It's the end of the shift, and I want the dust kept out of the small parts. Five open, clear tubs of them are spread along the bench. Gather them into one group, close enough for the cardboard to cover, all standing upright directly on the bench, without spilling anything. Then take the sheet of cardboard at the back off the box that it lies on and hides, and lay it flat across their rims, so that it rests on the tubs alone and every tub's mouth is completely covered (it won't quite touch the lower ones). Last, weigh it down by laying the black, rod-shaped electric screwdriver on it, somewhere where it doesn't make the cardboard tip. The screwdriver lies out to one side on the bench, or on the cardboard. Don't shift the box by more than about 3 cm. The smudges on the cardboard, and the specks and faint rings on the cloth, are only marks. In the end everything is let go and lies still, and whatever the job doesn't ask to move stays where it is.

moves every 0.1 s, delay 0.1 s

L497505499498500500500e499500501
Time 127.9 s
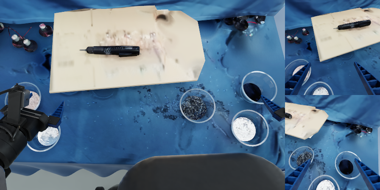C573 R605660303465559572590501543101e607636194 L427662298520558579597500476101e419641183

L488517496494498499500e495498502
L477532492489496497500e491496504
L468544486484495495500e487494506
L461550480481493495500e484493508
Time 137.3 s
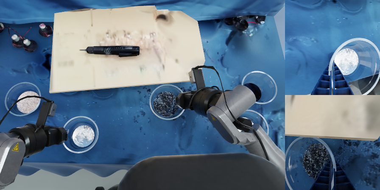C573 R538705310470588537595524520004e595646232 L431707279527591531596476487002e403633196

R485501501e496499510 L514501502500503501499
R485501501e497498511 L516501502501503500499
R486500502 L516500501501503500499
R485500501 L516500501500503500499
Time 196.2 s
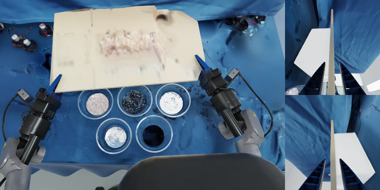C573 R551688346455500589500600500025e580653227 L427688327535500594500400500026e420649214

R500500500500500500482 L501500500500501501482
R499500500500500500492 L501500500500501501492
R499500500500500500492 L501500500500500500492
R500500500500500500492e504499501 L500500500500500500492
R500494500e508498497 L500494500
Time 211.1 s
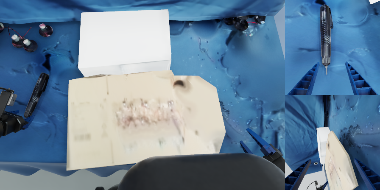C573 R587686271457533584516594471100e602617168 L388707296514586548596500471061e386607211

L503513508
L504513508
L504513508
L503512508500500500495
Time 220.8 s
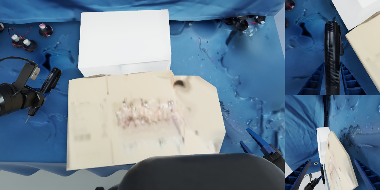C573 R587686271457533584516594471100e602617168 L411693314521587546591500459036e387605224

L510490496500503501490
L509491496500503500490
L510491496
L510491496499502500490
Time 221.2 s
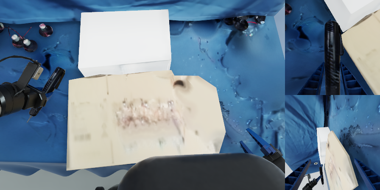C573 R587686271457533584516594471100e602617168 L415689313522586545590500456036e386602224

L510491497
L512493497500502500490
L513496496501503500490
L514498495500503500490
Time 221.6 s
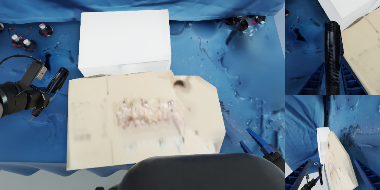C573 R587686271457533584516594471100e602617168 L419685311523587544588500453036e386600224

L514499496
L514499496500502500490
L515499495500503500490
L515499495499503500490
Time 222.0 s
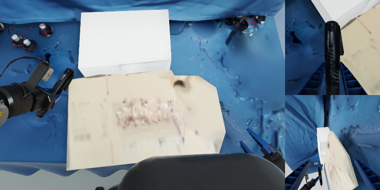C573 R587686271457533584516594471100e602617168 L425684310525587544587500450036e386600224

L514499495
L515501496500502500490
L515503495500503500490
L516504495
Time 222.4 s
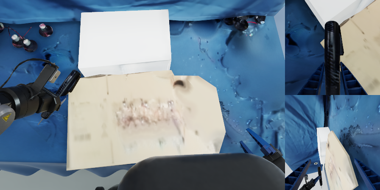C573 R587686271457533584516594471100e602617168 L430684308526587543585501447036e386601224

L516504495500502499490
L516504495500503499490
L515503495
L516503495500502500490
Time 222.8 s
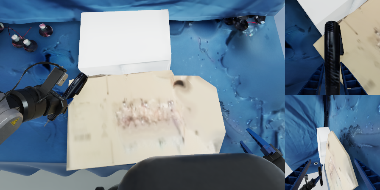C573 R587686271457533584516594471100e602617168 L436685307527587542584500445036e387603225

L516503495500503500490
L516504495
L516504496500502500490
L517503495500503500490
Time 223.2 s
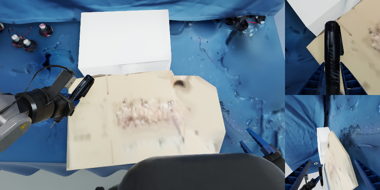C573 R587686271457533584516594471100e602617168 L441686305528587541582501443036e387605225

L516503495499503499490
L516503495
L516503496500502500490
L516503495500503500490
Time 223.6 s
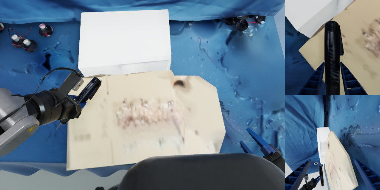C573 R587686271457533584516594471100e602617168 L447687303529587540580500440036e388608227

L516503495
L516503495500502500490
L517503495500503500490
L516503495
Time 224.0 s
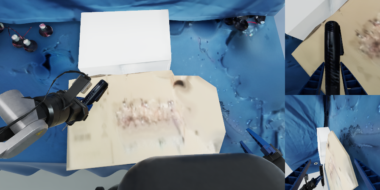C573 R587686271457533584516594471100e602617168 L453688302530587539578501438036e390612228

L516503496500502499490
L517503495500503499490
L516503495
L516503495500502500490
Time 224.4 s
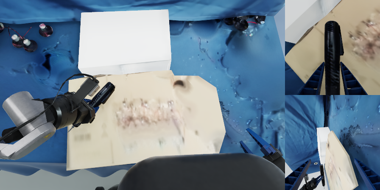C573 R587686271457533584516594471100e602617168 L458689300532587538576500435036e392615229

L516503495500503500490
L517503495
L517502496500502499490
L517502495500503499490
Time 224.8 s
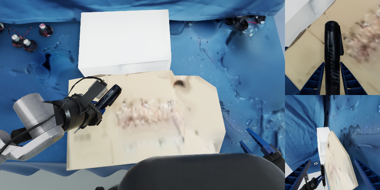C573 R587686271457533584516594471100e602617168 L464690298533587537575500433036e394618231

L516503495
L516503495500503500490
L517502495500503500490
L516502496
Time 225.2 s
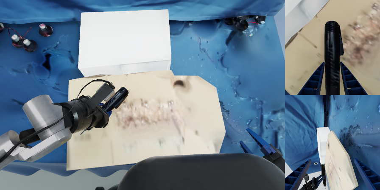C573 R587686271457533584516594471100e602617168 L470691297534587536572501431036e396622232

L517502495500502499490
L517503495500503499490
L516503495
L516502495500502500490
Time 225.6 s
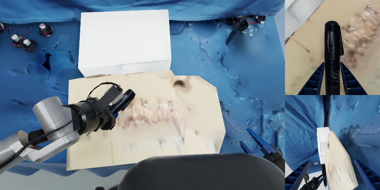C573 R587686271457533584516594471100e602617168 L476692295535587535570500429036e399625234

L517502495
L517502495500502499490
L515502495
L512506496
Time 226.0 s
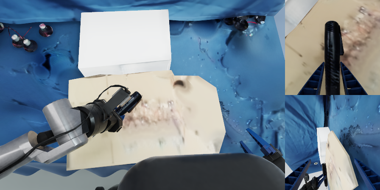C573 R587686271457533584516594471100e602617168 L481693294536587535569500428036e402629236

L511510497
L507509497
L505511497
L503513498
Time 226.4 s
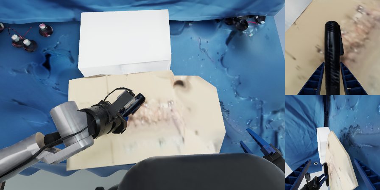C573 R587686271457533584516594471100e602617168 L484696293536587535569500427036e404631236

L502510497499501500521
L502503498500501500521
L502502498500500500517
L502502497
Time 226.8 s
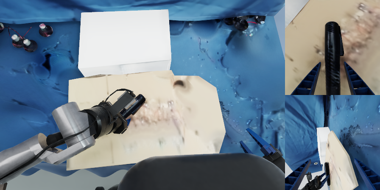C573 R587686271457533584516594471100e602617168 L484698293536586535568501427054e405632235

L502502496
L501502496
L501502498
L498496497
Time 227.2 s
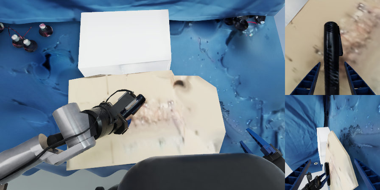C573 R587686271457533584516594471100e602617168 L485699293536586535568501427055e405632235

L495490496
L494487495
L494487495
L495491497
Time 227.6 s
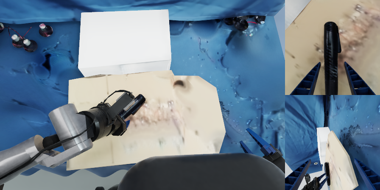C573 R587686271457533584516594471100e602617168 L483695291537586535568500427055e403631234

L496491498500500500510
L496488498499500500510
L496486499500500500506
L496484500
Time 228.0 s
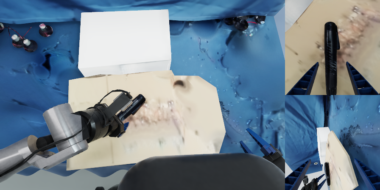C573 R587686271457533584516594471100e602617168 L482691290537587534568500427065e401628234

L497489499
L497489501500500500536
L498487502500500500536
L498484504500500500522
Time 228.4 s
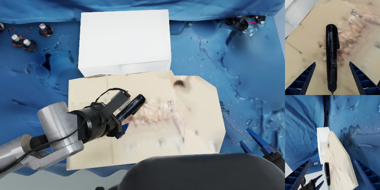C573 R587686271457533584516594471100e602617168 L481686289537587534568500427088e399625235

L498484503e495486510
L498484503e494484510
L498485503
L498485502
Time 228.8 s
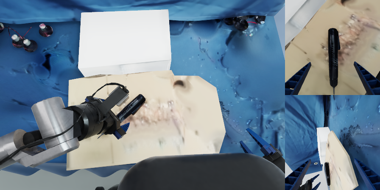C573 R587686271457533584516594471100e602617168 L480680290537587534568499427100e398621238

L498485503
L499491502
L499496501e498493503
Le498494503
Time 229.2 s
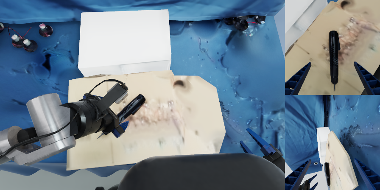C573 R587686271457533584516594471100e602617168 L480675291537587534568500427100e397618240

hold
hold
hold
hold
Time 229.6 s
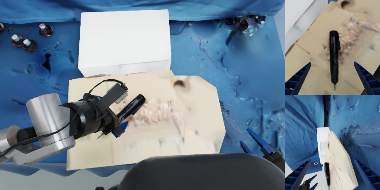C573 R587686271457533584516594471100e602617168 L480675291537587534568500427100e397617240

hold
hold
hold
hold
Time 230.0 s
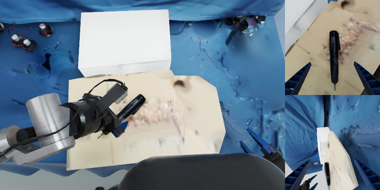C573 R587686271457533584516594471100e602617168 L480675291537587534568500427100e397617240

hold
hold
hold
hold
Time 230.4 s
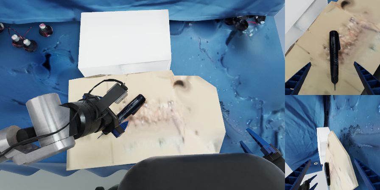C573 R587686271457533584516594471100e602617168 L480675291537587534568500427100e397617240

hold
hold
hold
hold
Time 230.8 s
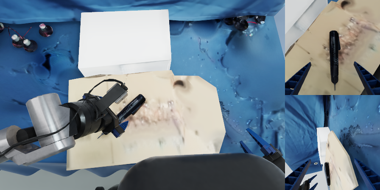C573 R587686271457533584516594471100e602617168 L480675291537587534568500427100e397617240

done
